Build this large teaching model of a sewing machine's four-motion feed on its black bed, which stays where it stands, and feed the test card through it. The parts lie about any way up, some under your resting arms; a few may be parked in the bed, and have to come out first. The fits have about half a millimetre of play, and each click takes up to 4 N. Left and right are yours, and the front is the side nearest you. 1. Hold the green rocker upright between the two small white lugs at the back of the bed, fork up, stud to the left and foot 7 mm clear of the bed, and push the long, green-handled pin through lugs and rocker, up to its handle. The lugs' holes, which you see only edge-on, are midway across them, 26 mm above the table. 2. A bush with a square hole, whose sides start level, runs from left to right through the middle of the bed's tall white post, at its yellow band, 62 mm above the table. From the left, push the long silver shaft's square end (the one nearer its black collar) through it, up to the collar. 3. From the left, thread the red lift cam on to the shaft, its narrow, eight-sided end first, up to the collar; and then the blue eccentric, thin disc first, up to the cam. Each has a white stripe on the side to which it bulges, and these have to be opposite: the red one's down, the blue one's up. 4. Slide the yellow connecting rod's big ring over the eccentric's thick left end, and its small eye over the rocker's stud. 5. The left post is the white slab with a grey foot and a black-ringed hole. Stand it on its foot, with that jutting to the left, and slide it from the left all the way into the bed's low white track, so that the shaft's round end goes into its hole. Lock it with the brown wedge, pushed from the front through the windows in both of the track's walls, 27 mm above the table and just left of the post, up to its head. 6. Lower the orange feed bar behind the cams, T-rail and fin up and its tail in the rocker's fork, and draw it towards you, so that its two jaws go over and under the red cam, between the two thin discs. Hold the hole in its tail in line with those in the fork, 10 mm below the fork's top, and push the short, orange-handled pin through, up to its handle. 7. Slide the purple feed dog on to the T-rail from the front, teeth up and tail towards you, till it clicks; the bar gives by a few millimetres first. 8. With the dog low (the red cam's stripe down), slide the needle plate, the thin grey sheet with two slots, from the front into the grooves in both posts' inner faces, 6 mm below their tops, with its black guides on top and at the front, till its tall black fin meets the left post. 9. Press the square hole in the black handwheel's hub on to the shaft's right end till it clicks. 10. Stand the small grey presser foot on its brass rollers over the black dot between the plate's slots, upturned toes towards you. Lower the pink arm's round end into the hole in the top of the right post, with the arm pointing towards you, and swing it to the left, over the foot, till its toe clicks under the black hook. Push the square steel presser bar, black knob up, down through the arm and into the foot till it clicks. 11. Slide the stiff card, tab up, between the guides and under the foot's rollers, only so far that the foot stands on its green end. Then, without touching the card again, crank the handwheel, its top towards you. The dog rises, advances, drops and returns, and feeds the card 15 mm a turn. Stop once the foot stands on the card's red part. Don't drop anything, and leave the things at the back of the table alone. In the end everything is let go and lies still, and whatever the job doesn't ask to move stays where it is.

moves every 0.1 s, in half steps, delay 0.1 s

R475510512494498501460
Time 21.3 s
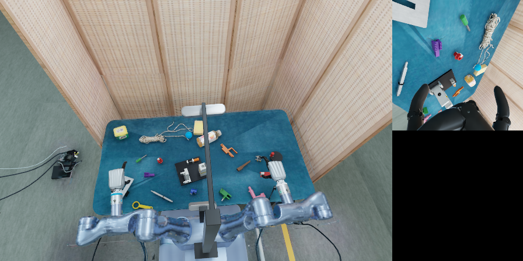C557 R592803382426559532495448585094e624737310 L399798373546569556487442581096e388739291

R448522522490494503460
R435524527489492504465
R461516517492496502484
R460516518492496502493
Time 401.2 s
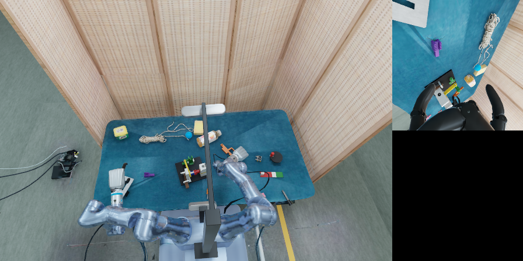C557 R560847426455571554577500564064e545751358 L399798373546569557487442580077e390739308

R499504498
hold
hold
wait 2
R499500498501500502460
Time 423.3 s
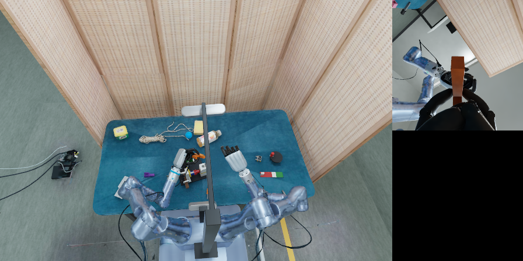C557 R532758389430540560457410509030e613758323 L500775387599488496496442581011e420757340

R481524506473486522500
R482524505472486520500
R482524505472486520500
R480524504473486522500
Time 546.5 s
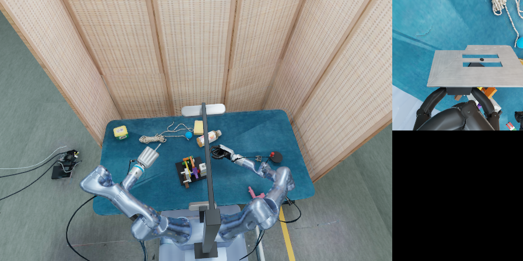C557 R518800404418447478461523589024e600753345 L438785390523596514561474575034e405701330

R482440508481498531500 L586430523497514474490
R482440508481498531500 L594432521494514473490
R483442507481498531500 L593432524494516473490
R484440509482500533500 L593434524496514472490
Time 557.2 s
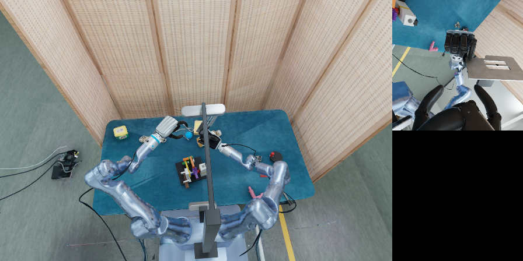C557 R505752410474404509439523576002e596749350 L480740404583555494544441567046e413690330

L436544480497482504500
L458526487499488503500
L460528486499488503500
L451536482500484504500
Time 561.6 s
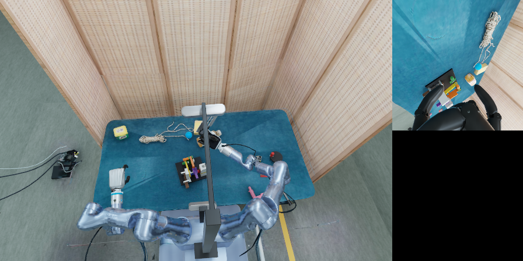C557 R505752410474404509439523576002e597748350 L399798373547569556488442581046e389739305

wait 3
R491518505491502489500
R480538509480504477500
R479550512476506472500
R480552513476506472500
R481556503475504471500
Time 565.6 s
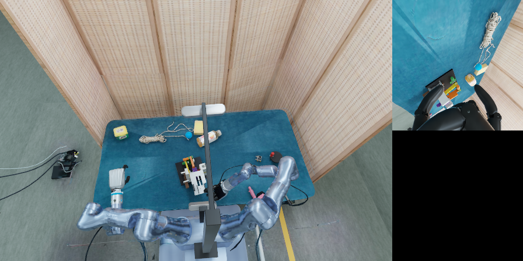C557 R506820353403500524500600504002e601736351 L399799373547569556488442581046e389739305

R503514489494494494500
R504512491495494496500
R502506495
hold
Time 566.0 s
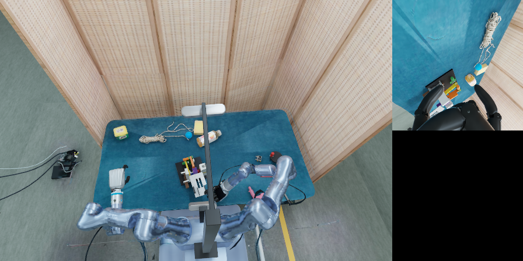C557 R507823351402504521504600500002e599738351 L399799373547569556488442581046e389739305

hold
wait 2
Re513524486
Re522548470
Re523560462
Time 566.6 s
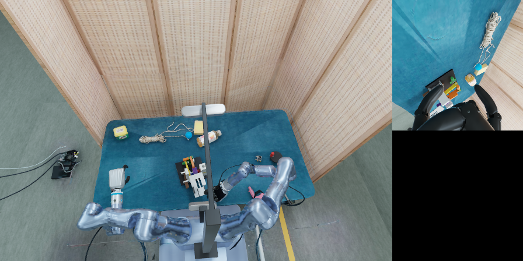C557 R507823351402503521504600500002e600741350 L399799373547569556488442581046e389739305

R504502500e517560461
Re510560460
Re503562460
Re497562461
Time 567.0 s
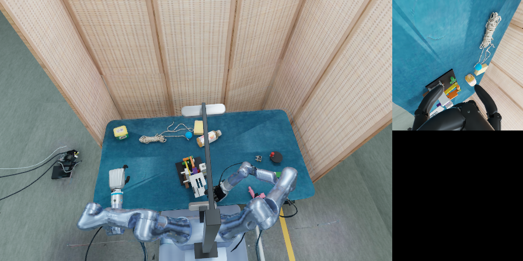C557 R507823351402503520504600500002e603753342 L399799373547569556488442581046e389739305

Re491560459
Re485560460
Re479558462
Re474556462
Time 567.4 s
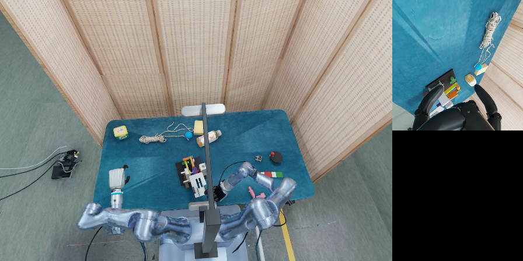C557 R507823351402503520504600500002e600765334 L399799373547569556488442581046e389739305

Re468554463
Re462552464
Re461546467
hold
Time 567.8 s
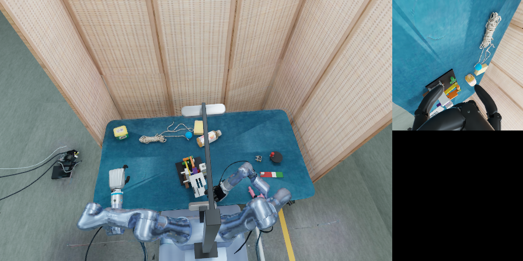C557 R507823351402503520504600501002e594775328 L399799373547569556488443581046e389739305

hold
hold
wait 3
R498500505502502503500
R495500512503502510500
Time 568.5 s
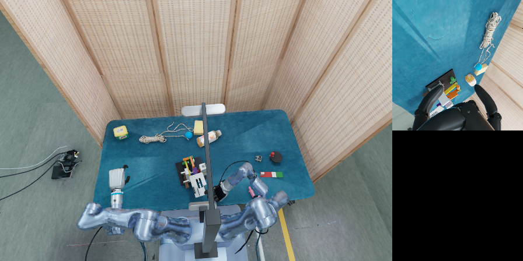C557 R507823351402503521503600501002e592778325 L399799373547569556488443581046e389739305

R495500512503502510500
R497498506e515488506
Re513488511
hold
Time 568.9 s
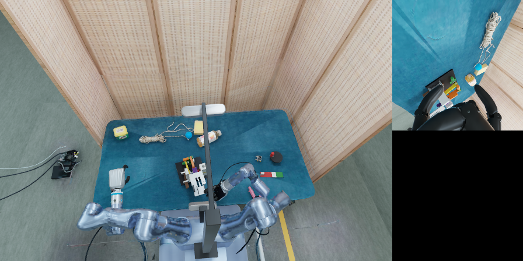C557 R506823353402498522499600502002e593778324 L399799373547569556488443581046e389739305

hold
hold
R499502503
R498502505
R497500506
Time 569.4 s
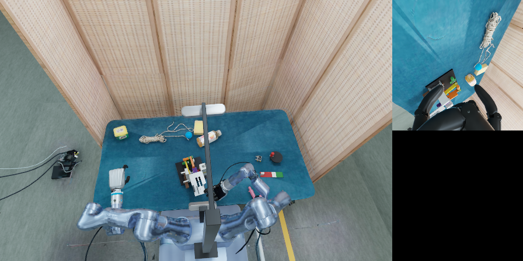C557 R506823353402498522499600502002e594777325 L399799373547569556488443581047e389739305

R498498508e510486517
R498498508e511482519
R499500507
R498500505
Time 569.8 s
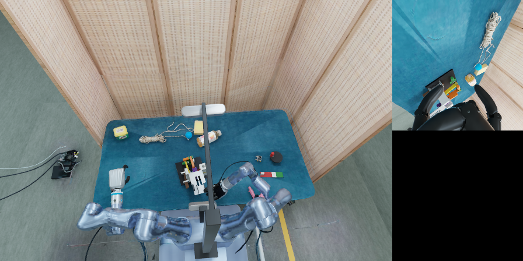C557 R506823354402498522499600502002e595775328 L399799373547569556488443581047e389739305

R498500508
R499500510
R498500508
R498500508e503488514
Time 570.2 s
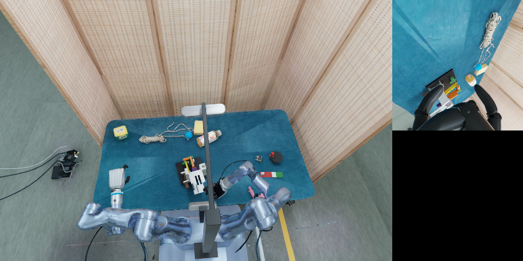C557 R505823356402498521499600502002e595774329 L399799373547569556488443581047e389739305

R498500508e506486515
R499500507
R499500507
R500500504
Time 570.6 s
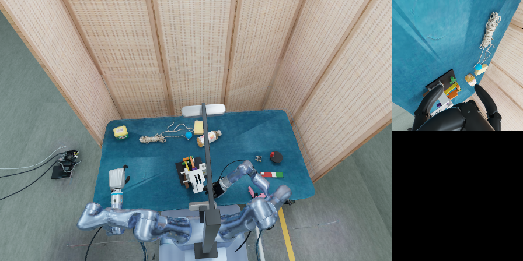C557 R505823357402498521499600502002e595773331 L399799373547569556488443581047e389739305

hold
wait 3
R498500505
R499500510
R499500510
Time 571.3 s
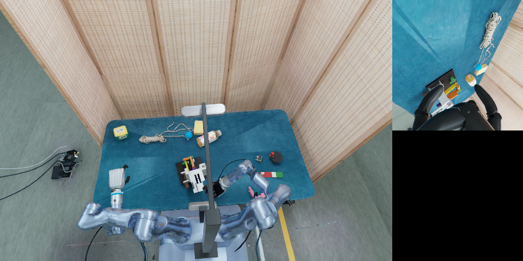C557 R505823358402498521499600502002e595773332 L399799373547569556488443581047e389739305

R498500508
R498500508
R499500510
R497500511
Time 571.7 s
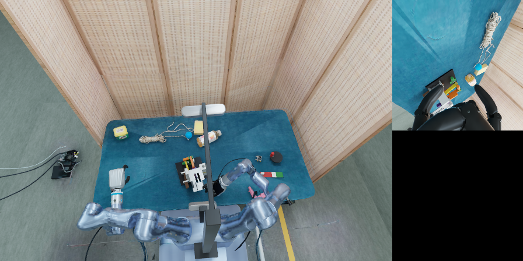C557 R504823359402498521499600502002e594772333 L399799373547569556488443581047e389739305

R497500511
R497500511
R496500509e500490512
R496500509e500490512
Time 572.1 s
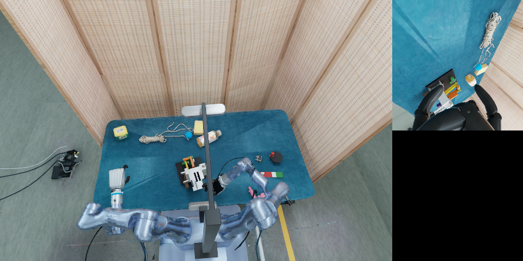C557 R504823361402498521499600502002e593772334 L399799373547569556488443581047e389739305

R498500508
R498500508
R498500508
R498500508
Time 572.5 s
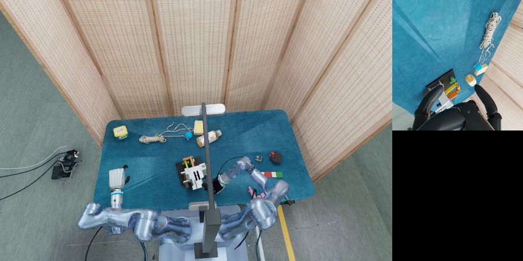C557 R503823362402498521499600502002e593771336 L399799373547569556488443581047e389739305

R499500510
R497500511
R496500509
R498500505
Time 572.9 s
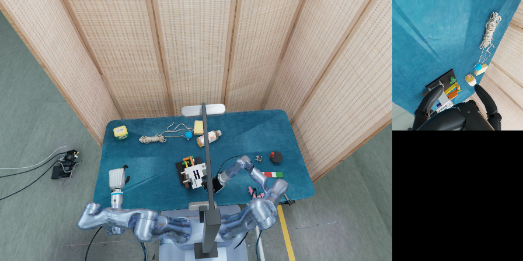C557 R503823364402498521499600502002e592770337 L399799373547569556488443581047e389739305

hold
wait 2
R498500505
R498500508
R496500509
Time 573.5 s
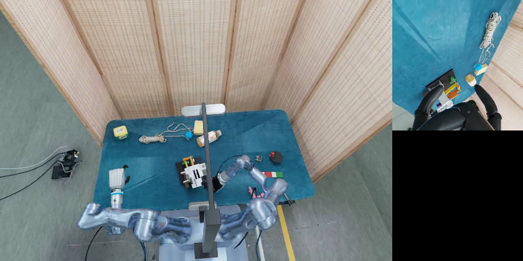C557 R503823365402498521499600502002e592770338 L399799373547569556488443581047e389739305

R496500509
R496500509
R498500508
R498500508
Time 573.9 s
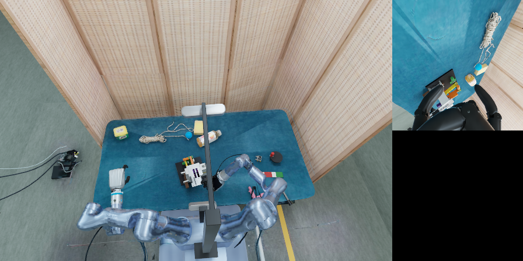C557 R502823367402498521499600502002e591770339 L399799373547569556488443581047e389739305

R498500508
R496502509
R496502509
R500500500
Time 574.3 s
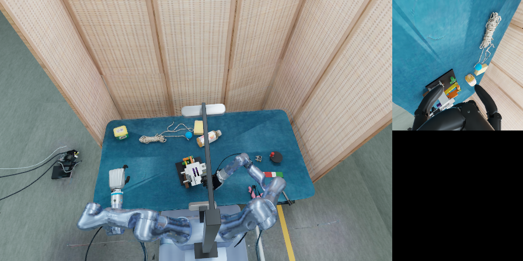C557 R502823368402498521499600502002e590769340 L399799373547569556488443581047e389739305

R500500500
hold
hold
hold
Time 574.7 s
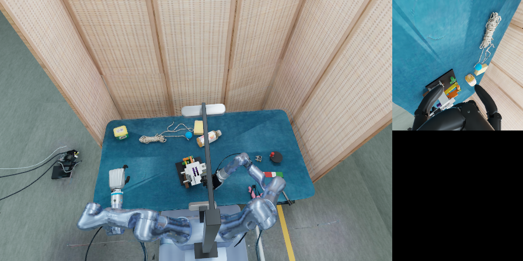C557 R501823369402498522499600502002e590769340 L399799373547569556488443581047e389739305

hold
R499500503
R498500505
R497500506
R497500506
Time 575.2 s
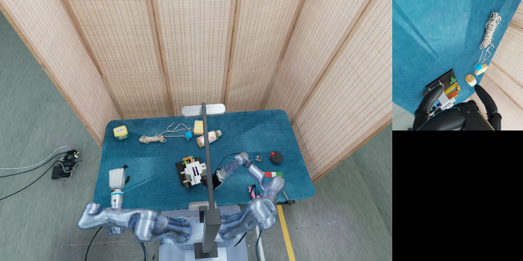C557 R501823369402498522499600502002e589769341 L399799373547569556488443581047e389739305

R498500508
R498500508
R497500506
R497500506
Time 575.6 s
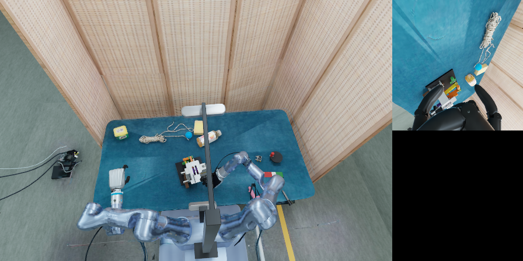C557 R501823371402498521499600502002e588768342 L399799373547569556488443581047e389739305

R497500504
hold
hold
hold
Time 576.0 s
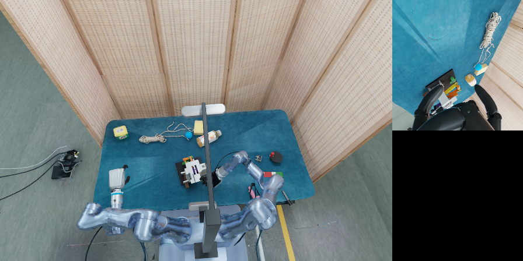C557 R500823372402498521499600502002e588768343 L399799373547569556488443581047e389739305

R499500503
R497500504
R497500504
R497500504
R498500505
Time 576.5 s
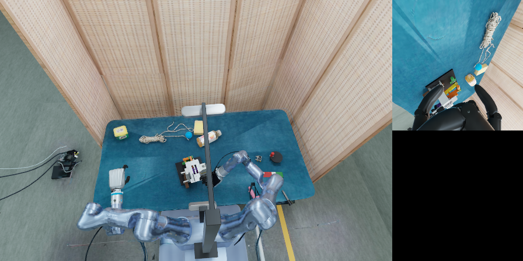C557 R500823372402498522499600502002e587768343 L399799373547569556488443581047e389739305

R498500505
R498500505
R500500500
hold
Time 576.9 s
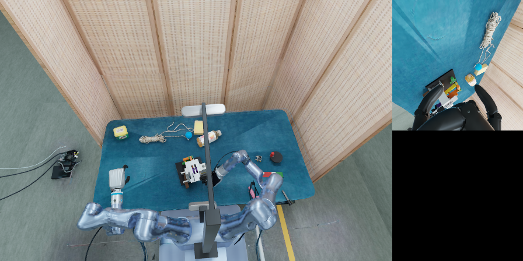C557 R500823373402498521499600502002e587768344 L399799373547569556488443581047e389739305

hold
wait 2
R499500503
R498500505
R498500505
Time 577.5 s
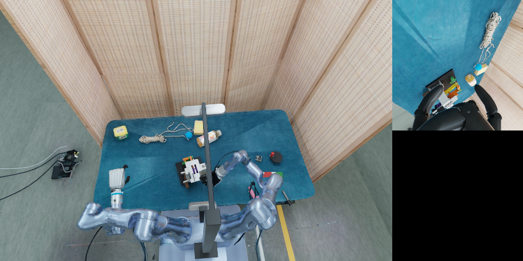C557 R500823373402498521499600502002e587768344 L399799373547569556488443581047e389739305

R498500505
R498500505
R500500504
R500500504
R498500505
R498500505
R500500504
R500500504
R498500505
R499500503
R501498502
hold
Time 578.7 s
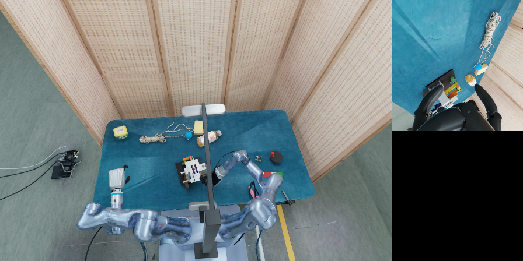C557 R500823373402499521499600502002e586768344 L399799373547569556488443581047e389739305

hold
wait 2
R501500502500500500522
R500500500500500500522
R500500500500500500513
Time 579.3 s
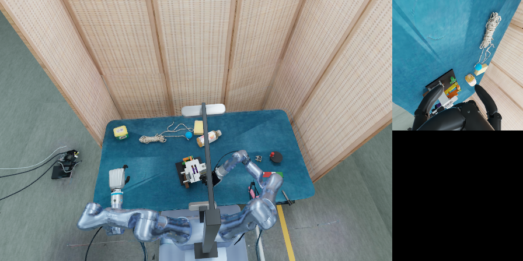C557 R500823373402498522499600502010e587768344 L399799373547569556488443581047e389739305

hold
hold
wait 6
R522500481500500500520
R542502461500500500520
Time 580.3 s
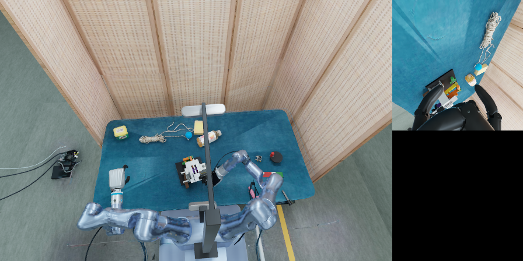C557 R501822372402497521498600503024e589768342 L399799373547569556488443581047e389739305

R565508469502502492511
R572508485506506485500
R562506496506506485500
R558506506506508483500
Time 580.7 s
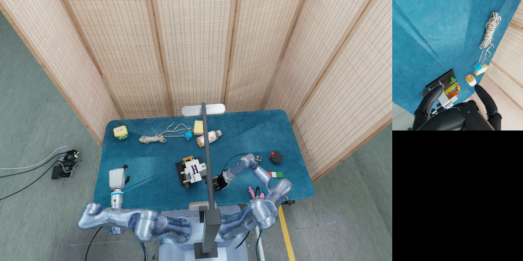C557 R512823368403503524504600505032e596767337 L399799373547569556488443581047e389739305

R562504521509510479500
R560506522511508478500
R560506522511508478500
R565506523510510476500
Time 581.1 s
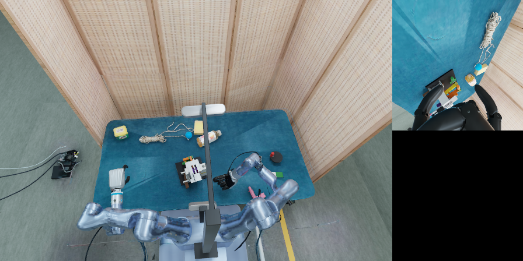C557 R524824371406515531519598510032e602763335 L399799373547569556488443581047e389739305

R563506522510510476500
R560504522510508476500
R564504521510508476500
R560504522509508479500
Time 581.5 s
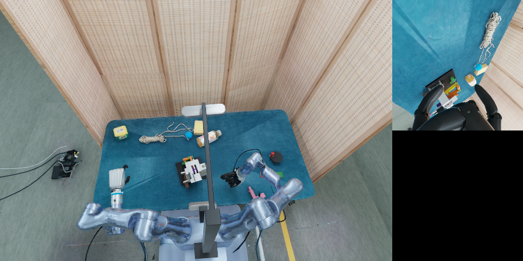C557 R536824376412527539535592515032e605759335 L399799373547569556488443581047e389739305

R560506522511508478500
R564506524511510475500
R560504522510510476500
R560504522509508479500
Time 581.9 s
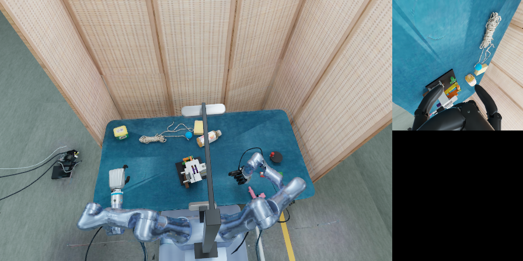C557 R549825381420538547551584518032e608756335 L399799373547569556488443581047e389739305

R564504524510508476500
R560504522511510478500
R557504521511508478500
R564504524510510476500
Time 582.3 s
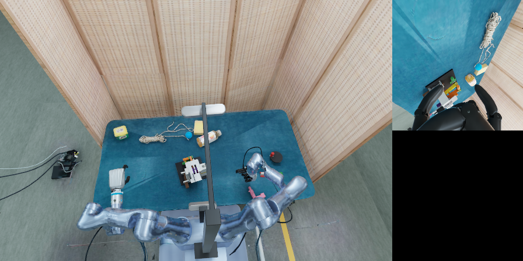C557 R561826385430546555564574520032e609754335 L399799373547569556488443581047e389739305

R560504522508508477500
R558504523510508476500
R564504524511510475500
R558504523509508479500
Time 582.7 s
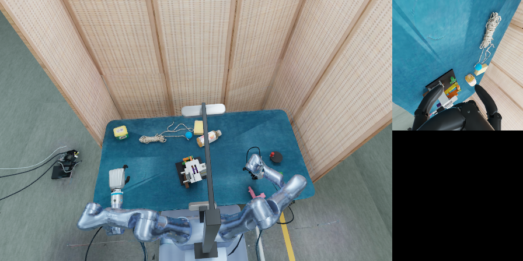C557 R573827390443552563577561520032e608753336 L399799373547569556488443581047e389739305

R558504523509508479500
R565504526510510476500
R558504523511510478500
R556504522511508478500
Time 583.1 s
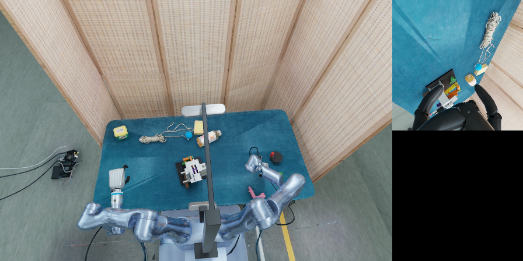C557 R586827395456555571587547518032e608753337 L399799373547569556488443581047e389739305

R559506524510508476500
R556504522509510479500
R553504521509510479500
R561506523510510476500
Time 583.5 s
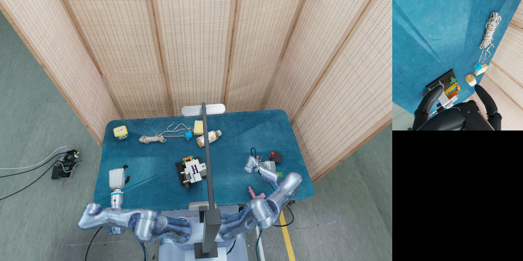C557 R598828400470556577594531514032e606754338 L399799373547569556488443581047e389739305

R554506523509508479500
R554506523509508479500
R553506525509508479500
R548504521509506479500
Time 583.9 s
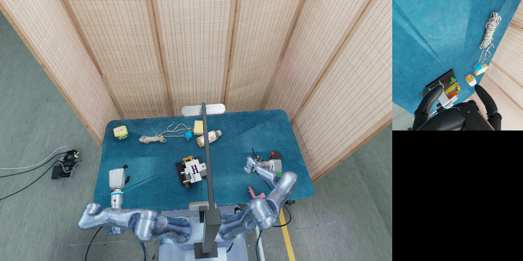C557 R611829404485554583599515508032e602757340 L399799373547569556488443581047e389739305

R526504513505502488500
R514508517503502494500
R513510523503502494500
R508512523503500494500
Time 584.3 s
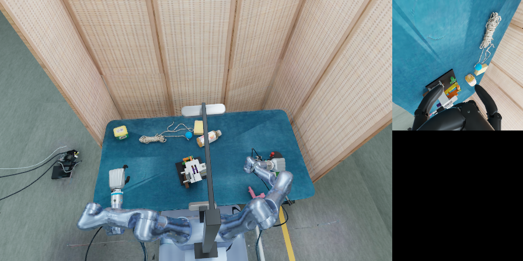C557 R618830408493552585600506505032e599759342 L399799373547569556488443581047e389739305

R506510519
R504508516501500497500
R505508513
R502508512501500497500
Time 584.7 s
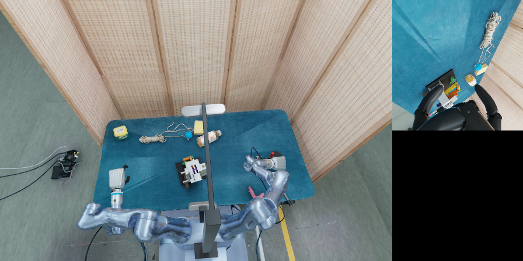C557 R620831412495551586600503504032e596760344 L399799373547569556488443581047e389739305

R504506511503500496500
R502508512
R502506508502500499500
R497504504
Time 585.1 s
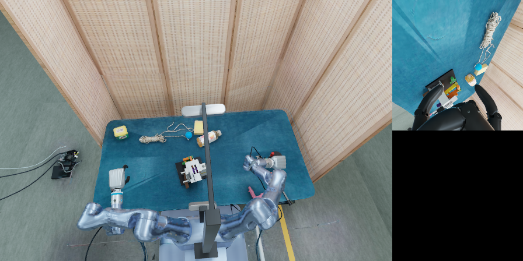C557 R621832414497550586600501503032e594761345 L399799373547569556488443581047e389739305

R497502502
hold
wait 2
R498504505
R499506510500502500500
